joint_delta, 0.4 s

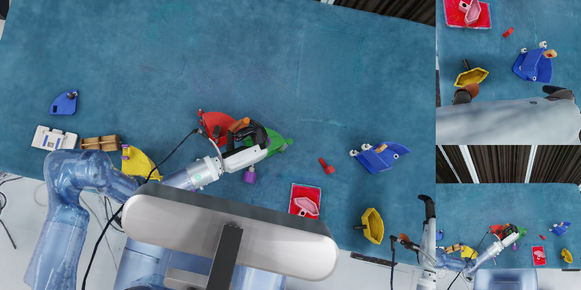R joints -5 -59 15 -101 -89 78 -5, 315 -429 208, 45 28 -85, 89 -4 46, 90, tips 0 81 133, -8 158 136, -13 79 74, -29 85 66, -47 88 59. L joints -80 -100 11 -86 57 78 110, 455 -19 199, 92 20 -34, 20 -98 -2, 13, tips -3 104 108, 14 120 132, 23 76 91, 36 81 76, 55 87 71. Camera 216 -5 1103, 18 4 -98, 23 -97 0

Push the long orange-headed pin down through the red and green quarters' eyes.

R500500500500500500500507t500501500i500499500 L509478505531506498492487t500500500i500500500
